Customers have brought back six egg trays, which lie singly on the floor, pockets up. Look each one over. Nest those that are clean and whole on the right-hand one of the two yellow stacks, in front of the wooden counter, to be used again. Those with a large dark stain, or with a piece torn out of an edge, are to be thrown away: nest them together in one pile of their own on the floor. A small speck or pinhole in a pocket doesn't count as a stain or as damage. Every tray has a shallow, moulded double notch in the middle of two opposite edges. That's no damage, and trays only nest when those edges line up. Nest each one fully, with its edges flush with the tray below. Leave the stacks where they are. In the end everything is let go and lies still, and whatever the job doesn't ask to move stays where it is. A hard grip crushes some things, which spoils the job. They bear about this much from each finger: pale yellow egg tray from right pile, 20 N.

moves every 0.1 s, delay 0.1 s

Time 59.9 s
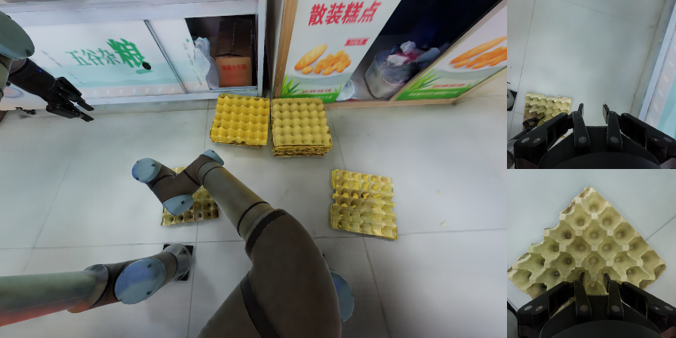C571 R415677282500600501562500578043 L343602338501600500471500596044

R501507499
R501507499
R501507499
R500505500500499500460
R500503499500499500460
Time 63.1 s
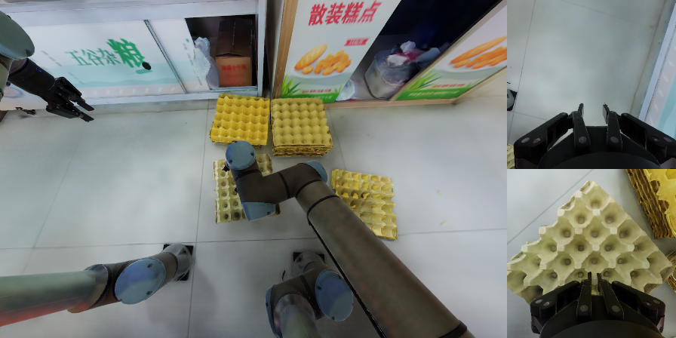C571 R498657281501600501561499579013 L343602338501600500471500596044

R576514451
R555517456
R538516464
R522511478
R510506490
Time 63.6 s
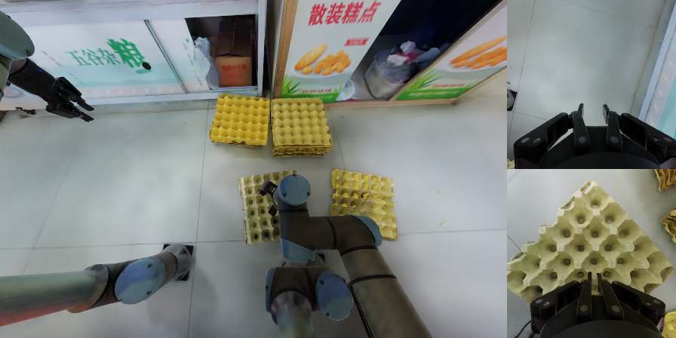C571 R523664263501600501560499580013 L343602338501600500471500596044

R502502498
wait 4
R503500503
R511498510499501500490
R524497520499502500490
R539496529500504500490
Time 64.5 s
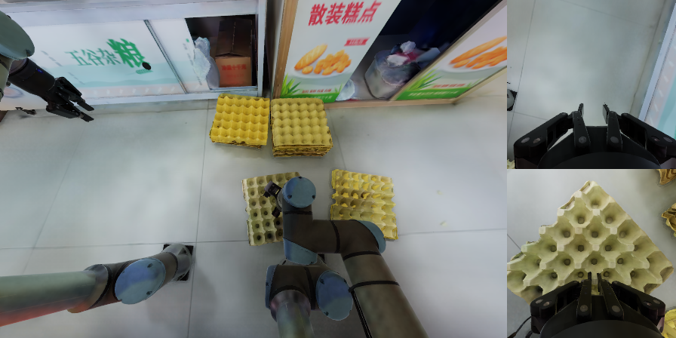C571 R527664266501600500561499579013 L343602338501600500471500596044

R553496535500505500490
R567495538500507500490
R580494536500507500490
R592495531500508500490
R602496523500508500490
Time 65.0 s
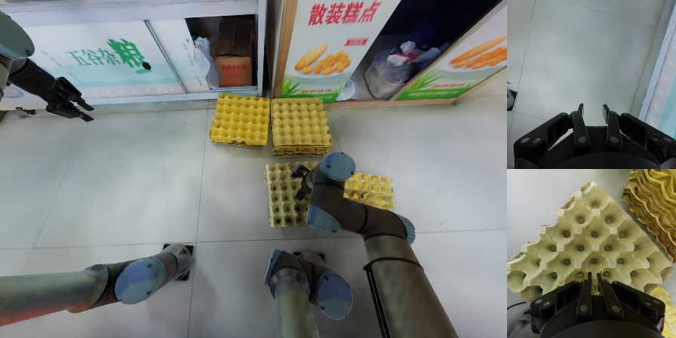C571 R563661282501600500570499572013 L343602338501600500471500596044

R609497513500509500490
R613498501500509500490
R611499490500508500490
R605500480500508501490
R596501472500507500490
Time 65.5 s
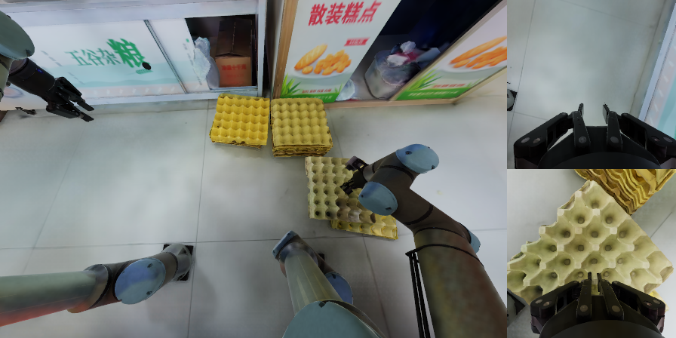C571 R607660281501600500578499563013 L343602338501600500471500596044

R583502468500507500490
R568502468500505500490
R551502472500504500490
R531501482
R513501492
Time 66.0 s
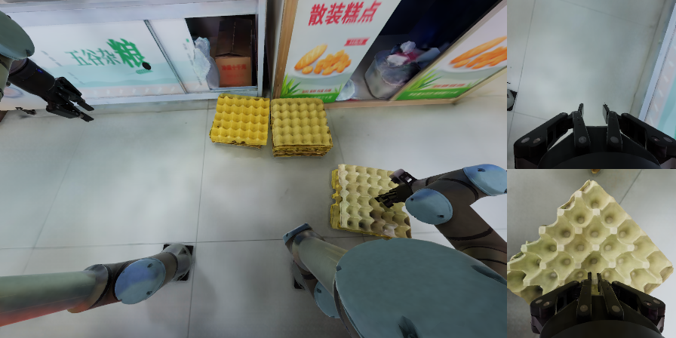C571 R636661269501600500583499556013 L343602338501600500471500596044

R503500498
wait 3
R500504499
R499507499
R499512500
R499514500
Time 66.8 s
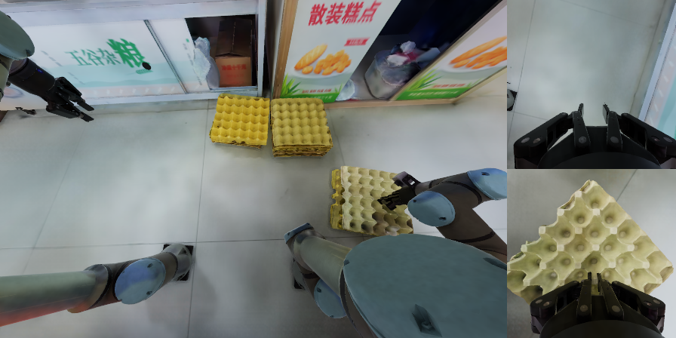C571 R637663268501600500583499556013 L343602338501600500471500596044

R499515500
R499515500
R499515500
R499515500
R499510500
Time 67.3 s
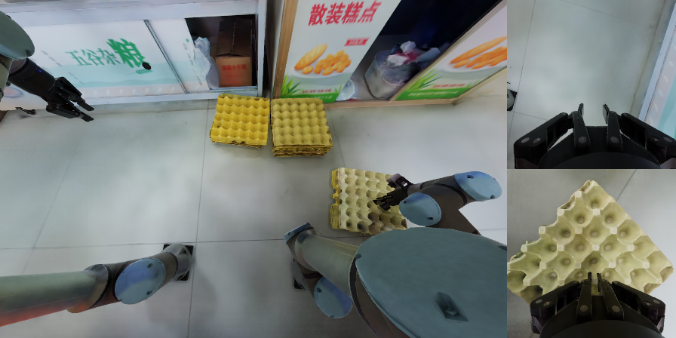C571 R637670268501600500583499556013 L343602338501600500471500596044

R500508500
R500507500
R499507500
R499504500
R499503500500500501530
